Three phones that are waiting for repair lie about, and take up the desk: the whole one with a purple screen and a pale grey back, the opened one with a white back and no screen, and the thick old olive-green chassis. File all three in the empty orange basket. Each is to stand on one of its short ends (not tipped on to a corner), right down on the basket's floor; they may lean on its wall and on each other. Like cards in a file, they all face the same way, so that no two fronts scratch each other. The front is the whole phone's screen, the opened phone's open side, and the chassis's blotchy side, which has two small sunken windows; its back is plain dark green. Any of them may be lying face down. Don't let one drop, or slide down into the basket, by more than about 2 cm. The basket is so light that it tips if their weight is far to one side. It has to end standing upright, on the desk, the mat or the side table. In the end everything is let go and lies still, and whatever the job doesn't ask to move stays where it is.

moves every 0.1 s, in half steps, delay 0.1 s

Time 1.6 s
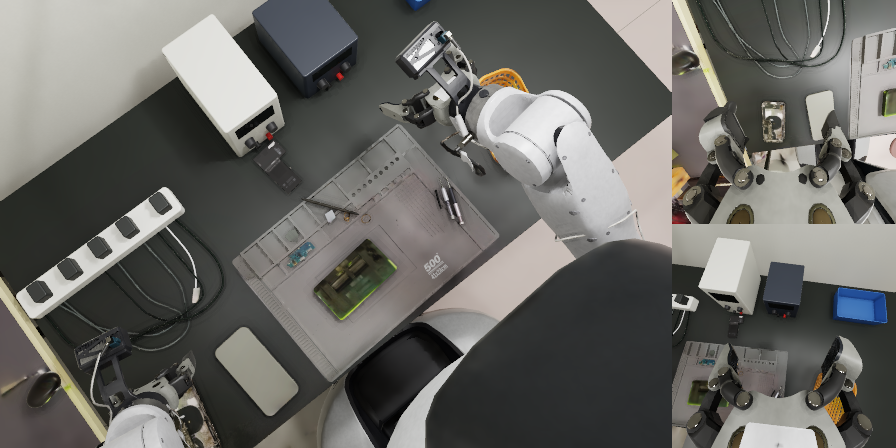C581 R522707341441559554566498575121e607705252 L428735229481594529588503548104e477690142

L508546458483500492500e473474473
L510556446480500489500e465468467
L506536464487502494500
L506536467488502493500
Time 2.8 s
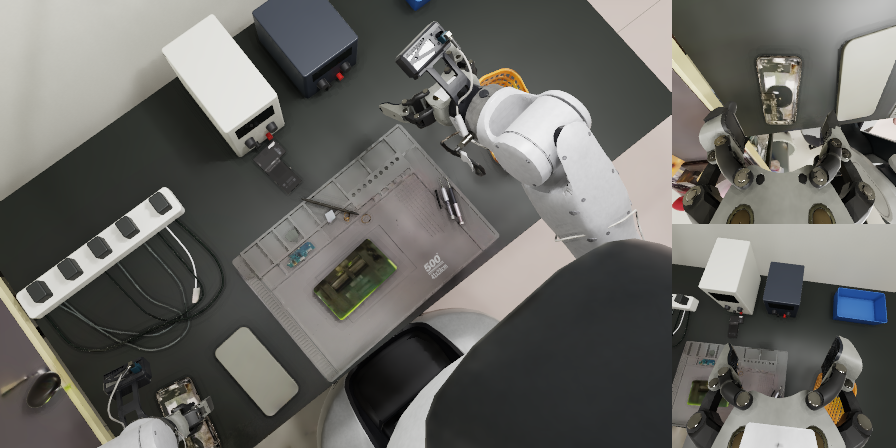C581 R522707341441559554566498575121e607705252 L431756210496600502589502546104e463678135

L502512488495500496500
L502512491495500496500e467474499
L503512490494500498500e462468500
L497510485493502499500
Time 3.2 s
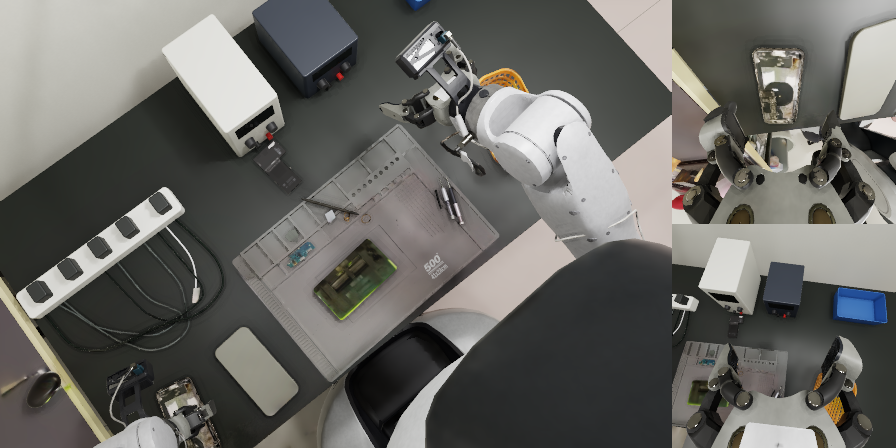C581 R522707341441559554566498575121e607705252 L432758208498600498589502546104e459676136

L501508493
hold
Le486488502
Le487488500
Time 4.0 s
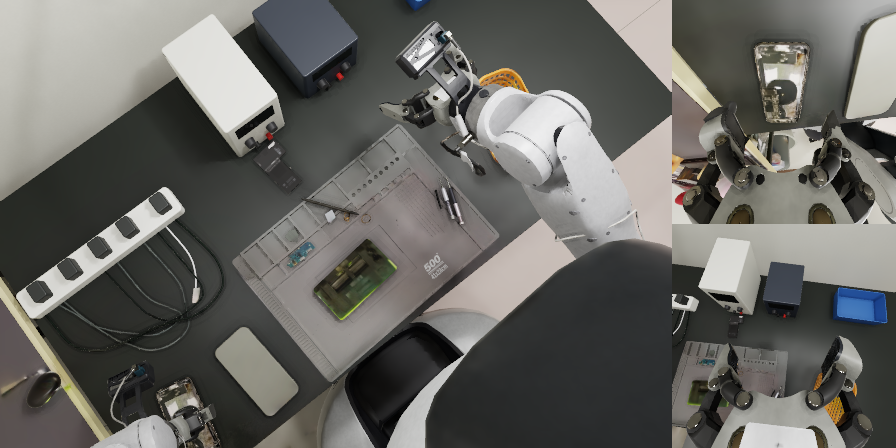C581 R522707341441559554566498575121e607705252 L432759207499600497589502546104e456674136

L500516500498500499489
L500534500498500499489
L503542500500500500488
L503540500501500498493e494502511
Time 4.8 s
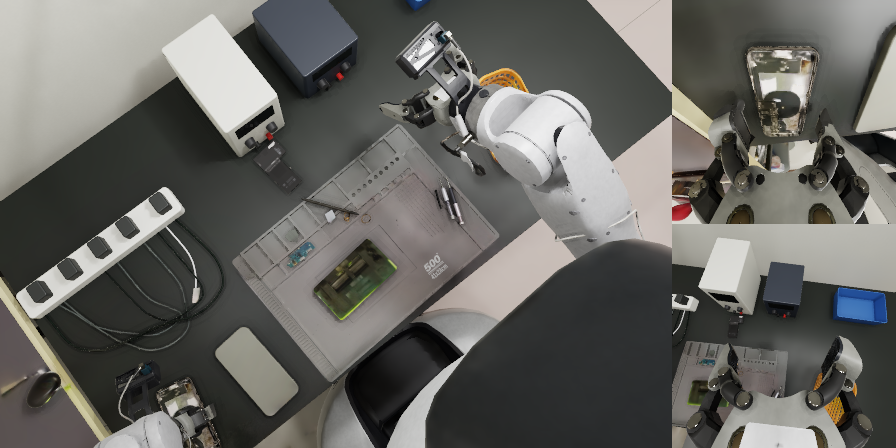C581 R522707341441559554566498575121e607705252 L432768207500600497589501546088e456675138

L502504501500500500464
L500500503500502500477
L502500501500502500488
L500500500500500500488
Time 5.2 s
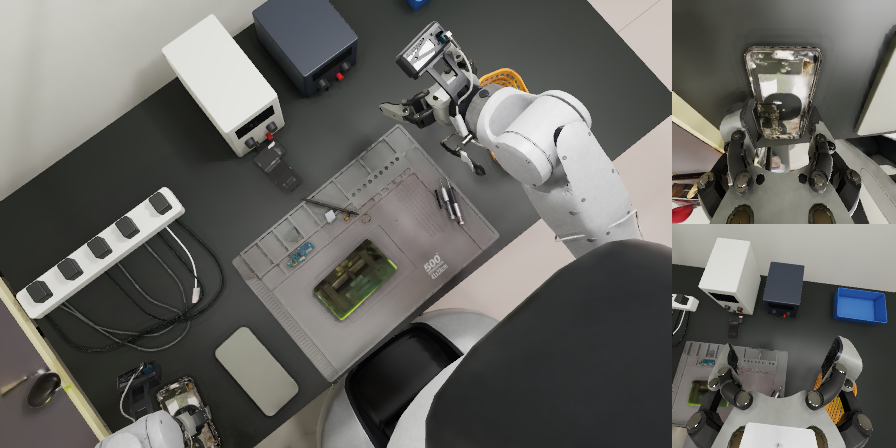C581 R522707341441559554566498575121e607705252 L432769207500600497589501545065e456675139

L500500500500500500488
L500494500
L500486500
L500474500
L500466500e479472491
L500476500e482476493
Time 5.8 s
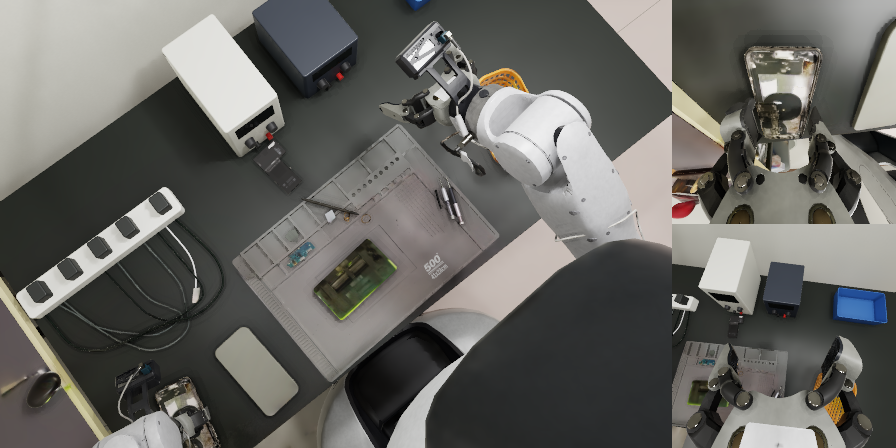C581 R522707341441559554566498575121e607705252 L432766207500600496589501546065e455674138

L499492502
hold
hold
hold
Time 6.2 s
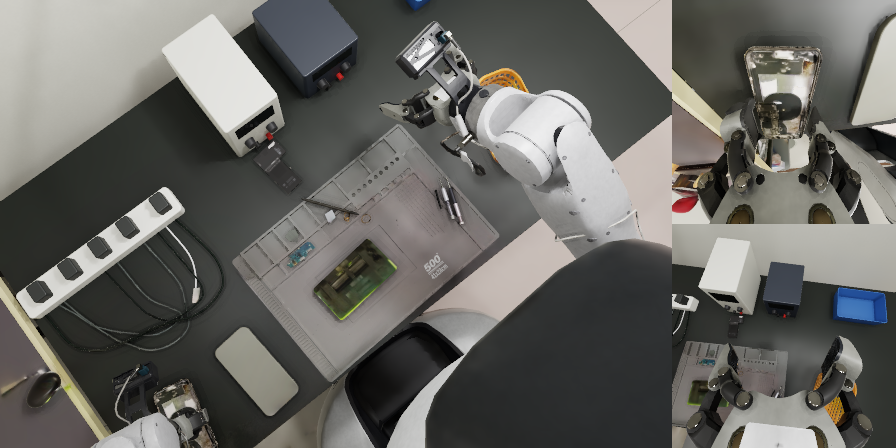C581 R522707341441559554566498575121e607705252 L432764206500600496589502545065e453672138

L500508503
L500518503
L498522499
L498520499
L500516500
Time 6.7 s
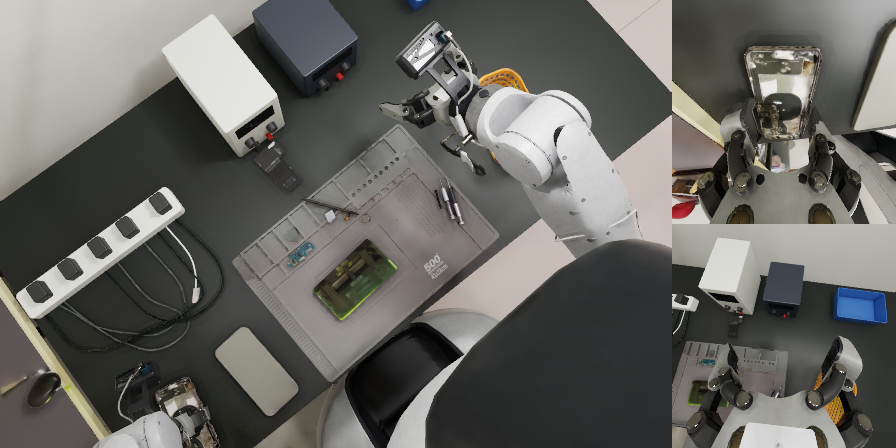C581 R522707341441559554566498575121e607705252 L432768207500600497589501546065e453673138

L500512500
L500506500500500500515e490492502
L498504499500500500515e487490503
L497504497499500502511
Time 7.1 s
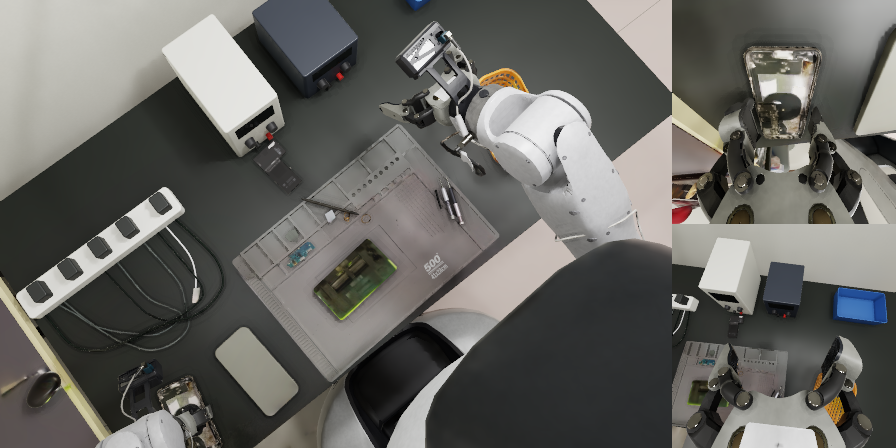C581 R522707341441559554566498575121e607705252 L432769207500600497589501546072e453673139

L498506499
L498504499500500500474
L498502499500500500474
L498500499500500500483
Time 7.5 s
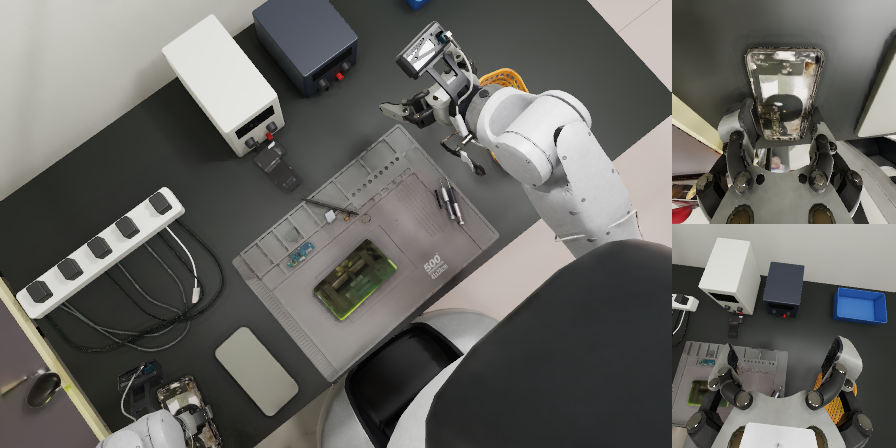C581 R522707341441559554566498575121e607705252 L432770207500600497589502546067e453673139

L498500499500500500486
L498500499500500500486
L500500497500500500486
L500494497
L501486498
L502474501
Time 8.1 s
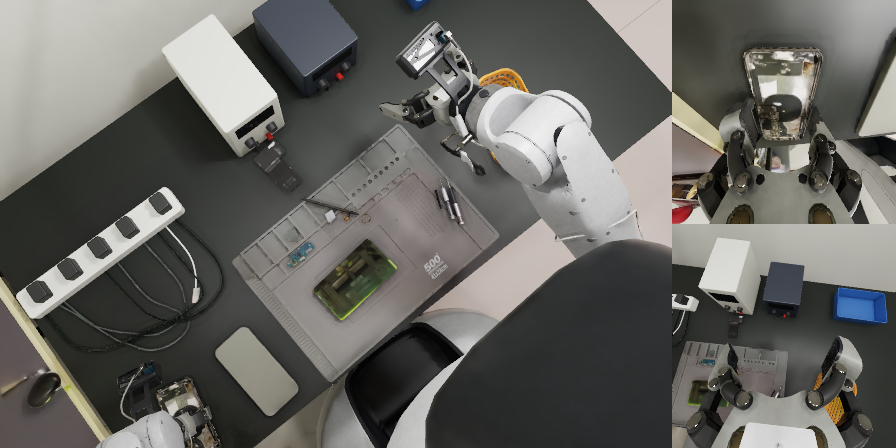C581 R522707341441559554566498575121e607705252 L432769206500600497589502546067e452672139

L502466501
L499476502
L500492500
hold
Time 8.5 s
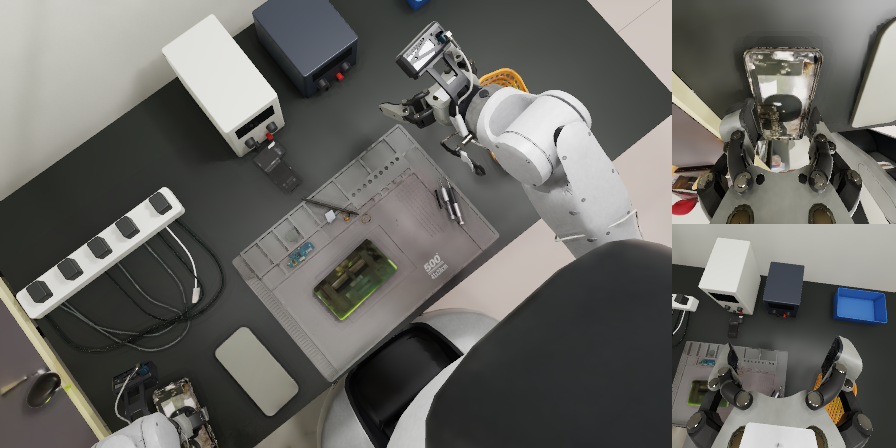C581 R522707341441559554566498575121e607705252 L432765207500600497589502546067e451670138

hold
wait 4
R502500491496498505500 L511488512503510500490
R504500483492494509500 L521476525507520498490
R508498478490494510500 L532468536513530497490
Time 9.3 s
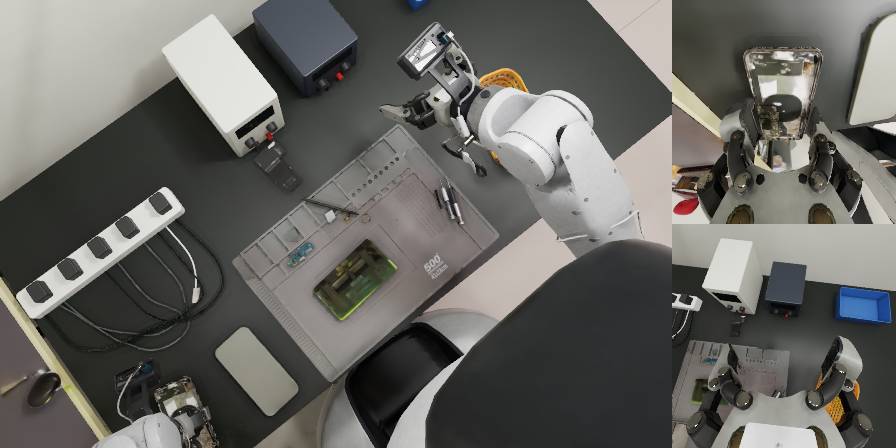C581 R522707339438559552565501576121e607704251 L433763208500600498591501542067e451670137

R512498476488494511500 L537464543514532498490
R513498472488492511492 L542462547513532500490
R515500471488494511492 L544464548513530500490
R510500478492496507495 L531470538510522500490
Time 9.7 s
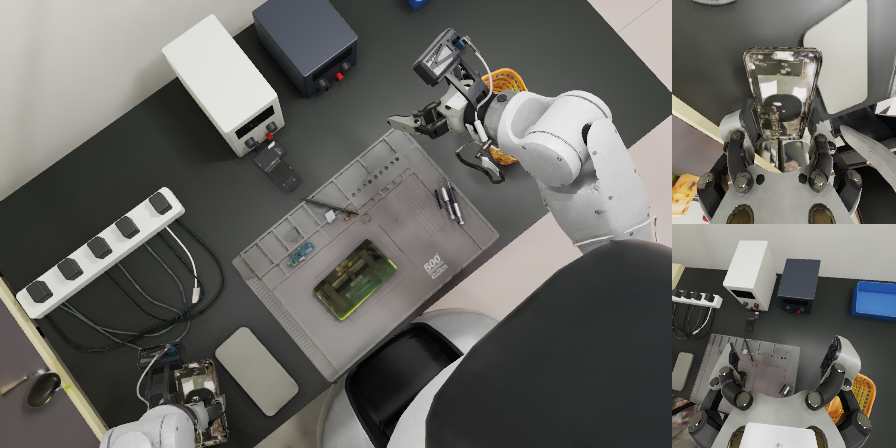C581 R524706333430557542559514579115e610704247 L442755218502600508598496518067e449668137

R510500478491496505487 L530472537510522500490
R511498470488494508488 L537468543512526502490e487496513
R513498474491496508493 L537468543512522502490e487496513
R513500472492494507487 L536468544510524503490
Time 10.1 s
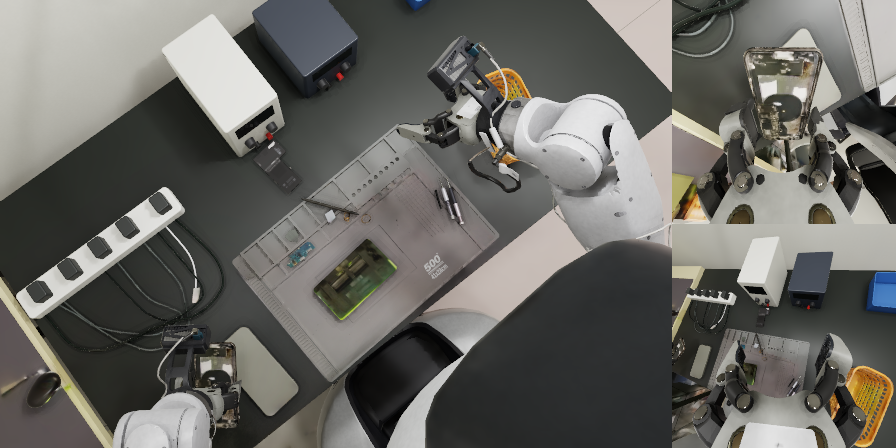C581 R526706328425556536556523580103e612703243 L449749226504599515600496502067e448668139

R512498469491494508488 L539468547510526503490
R514498470489496507492 L542468549512524502490
R514500470489494507487 L542468549512522502490
R512498469489494507488 L544466551513522503490
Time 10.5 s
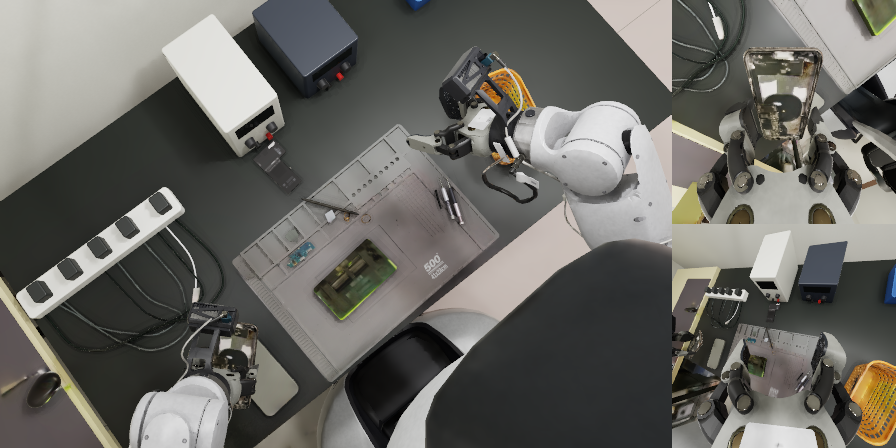C581 R528705322421554529551531581089e615702239 L456743234505598521599498487067e447670143

R514500470489494507493e527488486 L545466552513524503490
R512498469489494507486e531486487 L544466551512524504490e488510534
R514500470491494505487 L544466554512524504490e487508538
R512500469491494505493 L544466554513524506490
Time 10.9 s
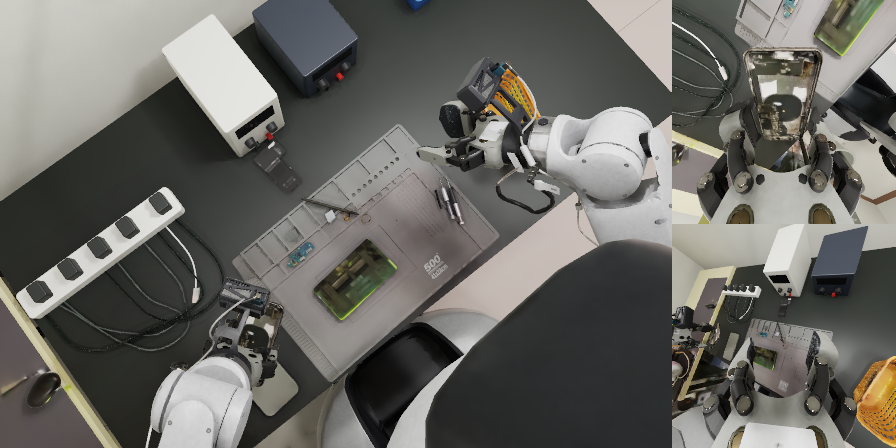C581 R530704316417551521545540580072e619700236 L465737244506596528595502470067e447673148

R512500469491494505487 L547468553513524506490
R511500470488494506488 L548468552512524504490
R511500470488494506493e531484494 L547468553513522506490
R510500472489494507487e537482496 L546468555515522507490e490506548
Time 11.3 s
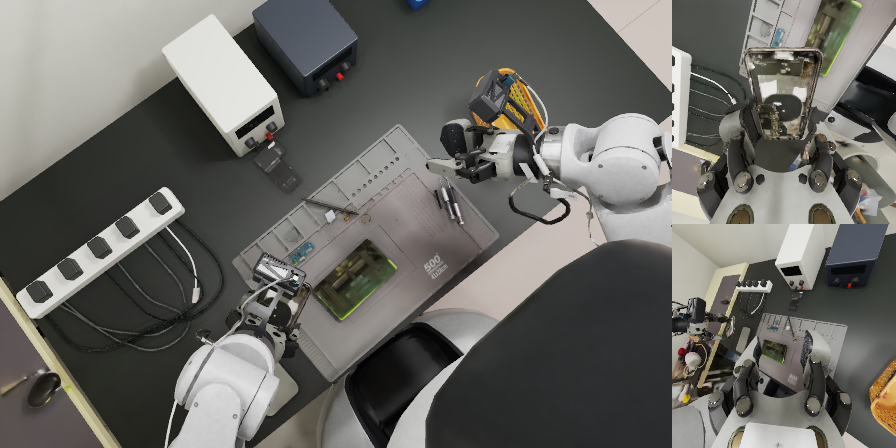C581 R532703309413547512538550578057e622698233 L475730256507593536588511454067e446677158

R511502473489492504487 L548470552513524506490e487502551
R510502475489494504492 L544470551512522507490
R508502478489494504491 L545472552514522508490
R506502477488492506493e527486504 L545474552514524508490
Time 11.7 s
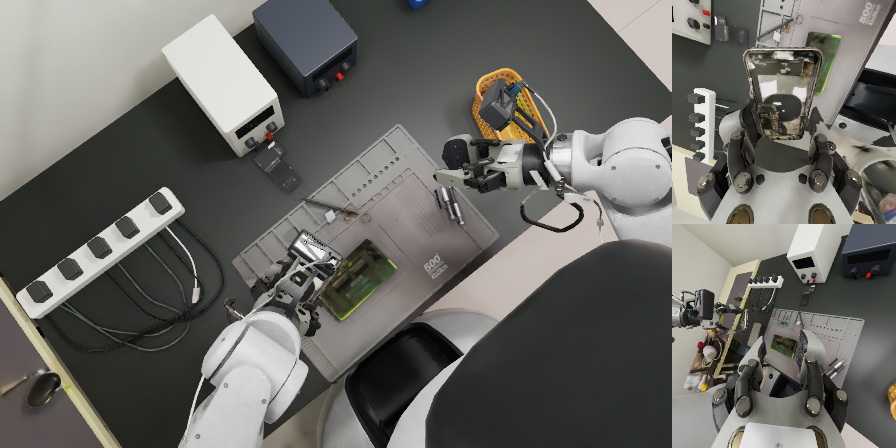C581 R534703303410544504531557576042e627695233 L484724267509590543579520442067e445679168

R506502479491494505500e532484508 L542476547512522507490e494498549
R506506479490492502500 L541476548514522508490e493494551
R502504478486492504500 L543476552515524510490
R501504486489494504500 L539480544514520508490
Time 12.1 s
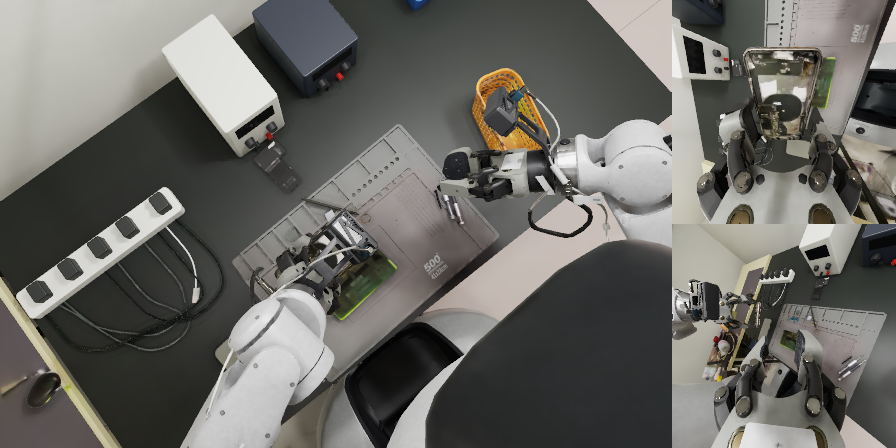C581 R534702299409541496525564573038e631693233 L492719275511587549569529433067e446679176

R498506490489494504500e522490520 L539482544514520511490
R493506489489492504500e524490527 L545482549516524513490
R496508489492492501500 L536484539512518507490e499492540
R488508493493494502500 L532488536512520510490e497488539
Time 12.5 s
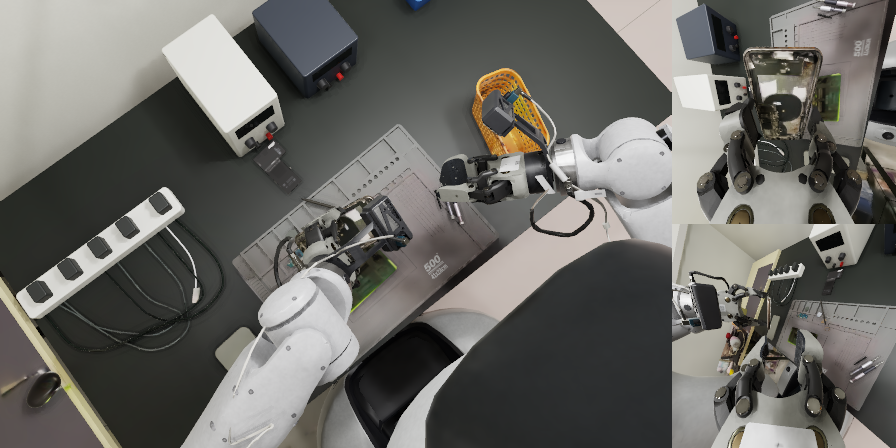C581 R533703297408537489520570568038e634692236 L500715284513582556556540427067e448680185

R479508494493496502500 L535488543516524515490
R484506495496496502500 L529492531512518510490
R485506496e507498516 L523496526511516509490
R483508496497498500500e507498516 L523496529513516513490
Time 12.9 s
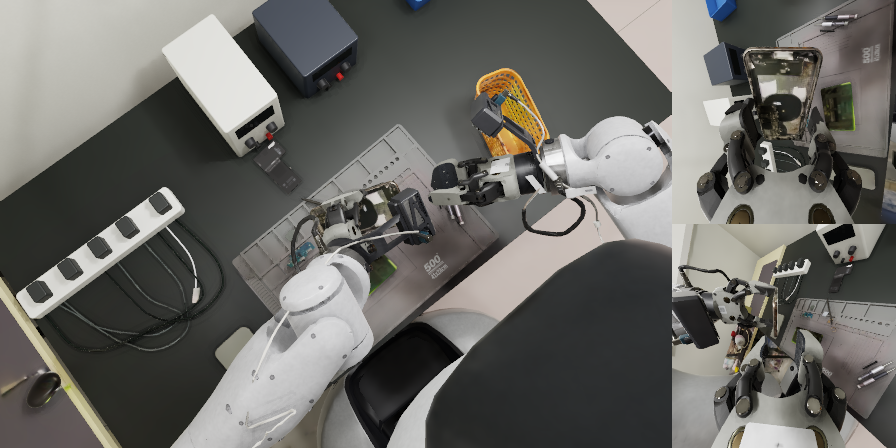C581 R530704296407535485517573566038e633693239 L507713292515577562541552425067e448679192

R483508496 L526496526511516512490
R488504498 L519498515507512508490
R486504499 L505500507
R483506499
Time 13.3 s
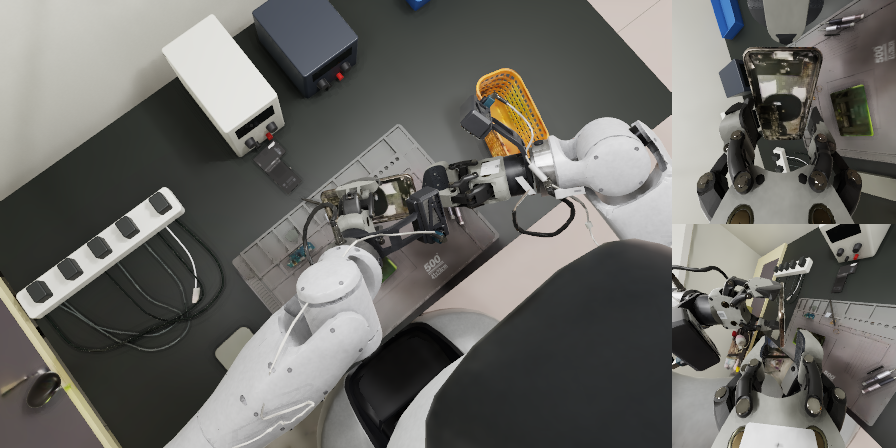C581 R527705295408535484516574566038e633693241 L510712295516574565532558425067e449679195

R483506499
R487504500
R488504498499500502489
R488504498500500500489
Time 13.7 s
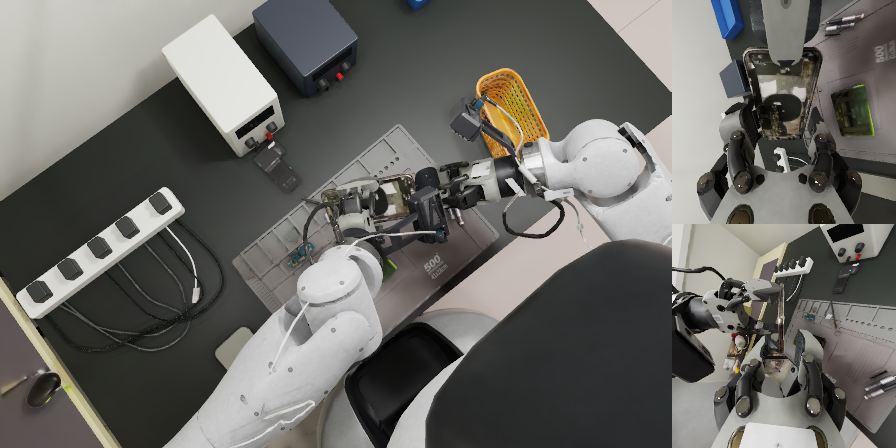C581 R524707294408535484516574566034e632695242 L510712295516574565532559425067e449678195

R486504499500500500493
R487502500
R494502501499502502472
R499500502500502500473
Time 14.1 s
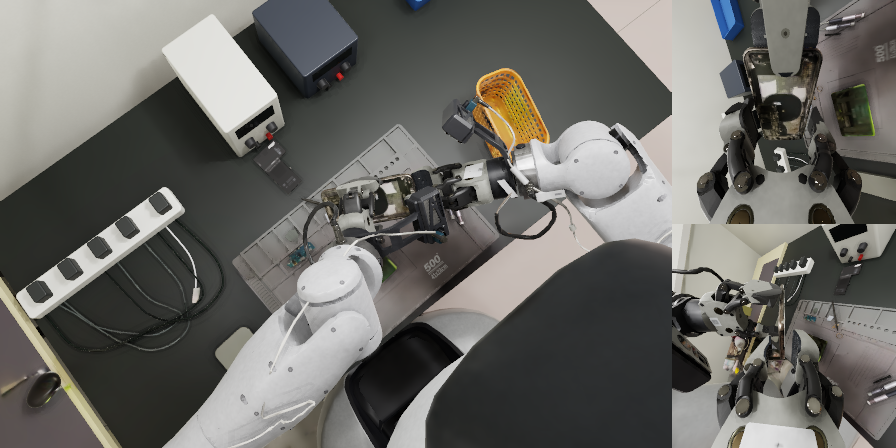C581 R522707294408535484516574566021e631695242 L510712295516574565531559425067e449678195

R500500500500500500486
R500500500500500500493
R500500500500500500493
R500500500500500500493
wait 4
L500500500500500497526
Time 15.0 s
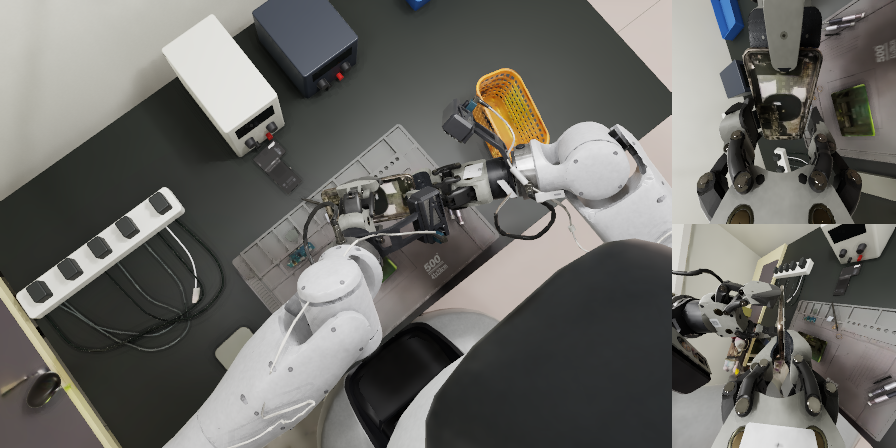C581 R522707294408535484516574566008e630695242 L510712295516574565531559425067e449678195

L500500500498500499526
L497502500500498500520
hold
hold
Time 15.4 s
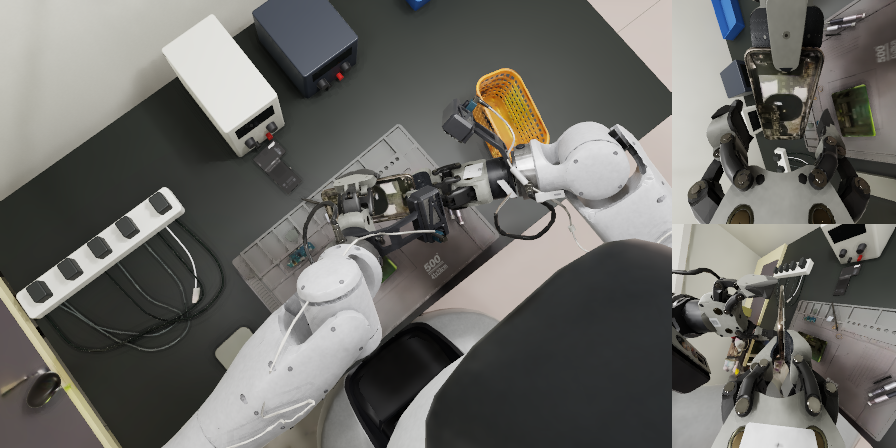C581 R522707294408535484516574566008e630695242 L510712296516574565532559426092e448678195

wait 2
L495482483
L491464470
R518494509500504487493 L491462467496498499500
R535488520502506476493 L491470467490496500500
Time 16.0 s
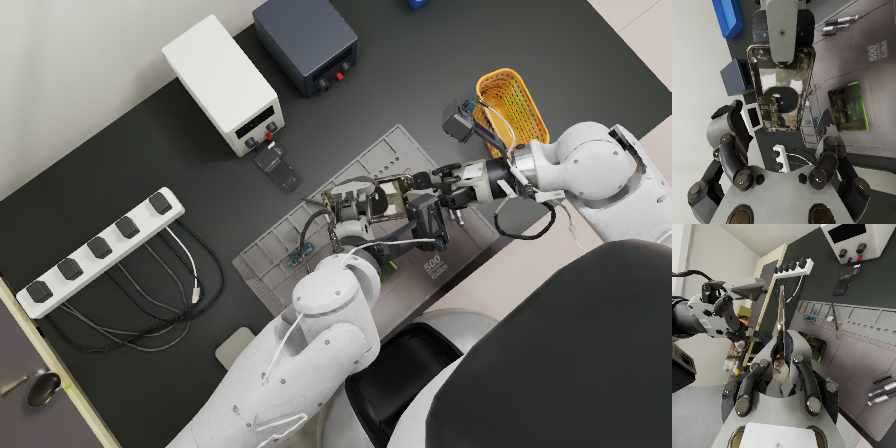C581 R524708295409538485520574564008e632695244 L509708290516576563533556424092e447678193

R547480530504508470493 L492490475484492500500
R554480535504510467493 L494508482483490499500
R557480541506510467493e546464560 L497530485480488499500
R559484545506510467493e553452571 L495544483477488500500e497488523
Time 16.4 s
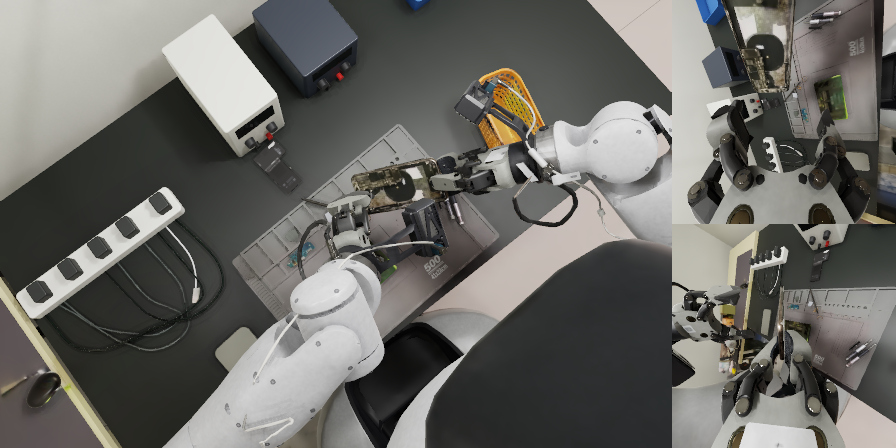C581 R533705301418556490539568562008e636692249 L508709285513582555538547420092e447677194

R539492529505504478493 L500532487486494499500e489478520
R539494529505504478493 L495536491487494503500
R552496537503510471493e539446557 L494554485480490502500
R538492533505508478493e541442551 L498546486484492500500
